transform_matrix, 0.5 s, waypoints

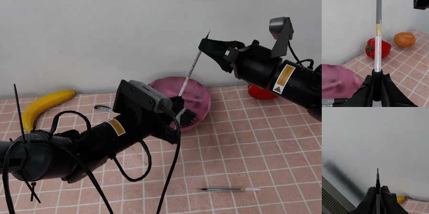R 451 -48 276, 64 77 7, 61 -46 -64, 4. L 401 16 181, 65 -74 -18, -74 -67 8, 8. Camera 22 23 557, 70 4 -71, -1 -100 -7
right matrix: 0.462 0.614 0.640 0.451 -0.452 -0.459 0.765 -0.048 0.763 -0.643 0.065 0.276; gripper: 0.004
left matrix: 0.182 -0.742 0.646 0.401 -0.085 -0.666 -0.741 0.016 0.980 0.080 -0.185 0.181; gripper: 0.008

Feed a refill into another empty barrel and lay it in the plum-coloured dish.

right matrix: 0.302 0.729 0.614 0.433 -0.250 -0.561 0.789 -0.026 0.920 -0.392 0.013 0.288; gripper: 0.000
left matrix: 0.178 -0.747 0.641 0.401 -0.082 -0.660 -0.747 0.016 0.981 0.080 -0.178 0.181; gripper: 0.005
